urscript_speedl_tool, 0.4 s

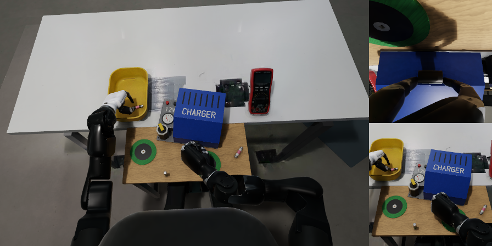R 1 798 262, 14 58 81, -99 1 16, 33, tips -5 85 169, -6 141 178, -16 96 119, -34 97 119, -51 98 109. L -246 808 438, 35 92 14, -24 -6 97, 22, tips -14 96 169, -15 144 176, 1 103 121, 22 107 121, 38 109 117. Camera 853, -4 91 40, 100 5 0

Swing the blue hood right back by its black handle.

speedl(in_tool([-0.066, -0.002, -0.020, 0.00, -0.05, 0.01]), a=5) # right
rq_move(191) # right
set_thumb([0.000, 0.000, 0.000]) # right
set_index([0.000, 0.000, 0.000]) # right
set_middle([0.000, 0.000, 0.000]) # right
set_ring([0.000, 0.000, 0.000]) # right
set_little([0.000, 0.000, 0.000]) # right
speedl(in_tool([-0.047, -0.072, -0.074, -0.35, 0.05, 0.36]), a=5) # left
rq_move(179) # left
set_thumb([0.000, 0.000, 0.000]) # left
set_index([0.000, 0.000, 0.000]) # left
set_middle([0.000, 0.000, 0.000]) # left
set_ring([0.000, 0.000, 0.000]) # left
set_little([0.000, 0.000, 0.000]) # left
